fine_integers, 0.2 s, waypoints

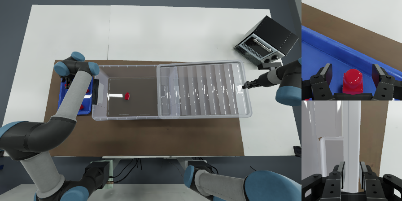R 633 -623 241, 0 -7 -100, 3 -100 7, 20. L 697 658 71, -46 68 -57, 83 56 0, 55. Camera 434 7 863, 17 -2 -99, 0 -100 2
63325,-62278,24108,30709,491,-38,1954,69749,65841,7055,-10554,-19694,-5463,5509

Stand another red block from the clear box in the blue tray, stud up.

63319,-62253,24096,30710,499,-40,32,69786,65841,7640,-10566,-19721,-5457,5521
